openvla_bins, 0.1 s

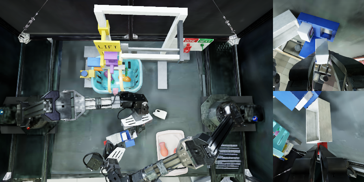R -133 248 771, -39 -50 77, -53 81 26, 0. L -13 209 811, -18 79 59, 87 -15 47, 20. Camera 899, 3 -14 -99

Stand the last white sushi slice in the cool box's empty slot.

128 128 128 128 128 128 0 128 128 130 128 128 128 0
